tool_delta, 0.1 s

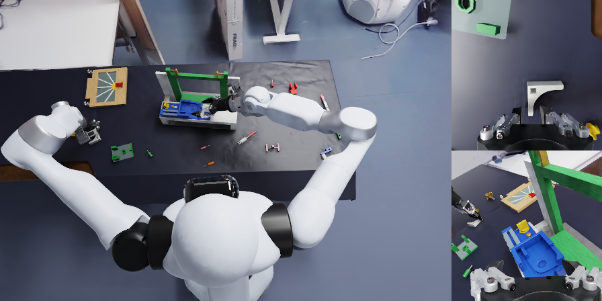R -134 1024 563, -81 55 21, 44 34 83, 89. L -627 1150 506, -14 96 23, -88 -1 -47, 28. Camera 1167, -1 94 34, 100 1 0

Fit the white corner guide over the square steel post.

R500500500500500500501 L499499500500500500472
